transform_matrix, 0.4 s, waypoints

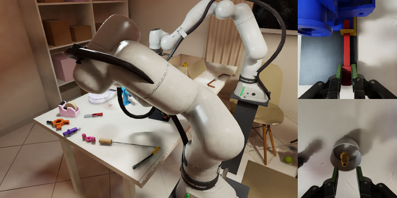R 620 -236 98, 1 0 -100, -52 -85 -1, 34. L 330 104 34, 9 -44 -89, -96 -27 4, 17. Camera -104 936 642, 49 -73 -48, -83 -55 -1
right matrix: 0.854 -0.521 0.010 0.620 -0.521 -0.854 0.000 -0.236 0.009 -0.005 -1.000 0.098; gripper: 0.034
left matrix: 0.263 -0.961 0.090 0.330 -0.855 -0.275 -0.439 0.104 0.447 0.039 -0.894 0.034; gripper: 0.017

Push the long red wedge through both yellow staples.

right matrix: 0.854 -0.521 0.010 0.620 -0.521 -0.854 0.000 -0.235 0.008 -0.006 -1.000 0.099; gripper: 0.033
left matrix: 0.270 -0.959 0.090 0.332 -0.857 -0.281 -0.431 0.102 0.438 0.039 -0.898 0.037; gripper: 0.000
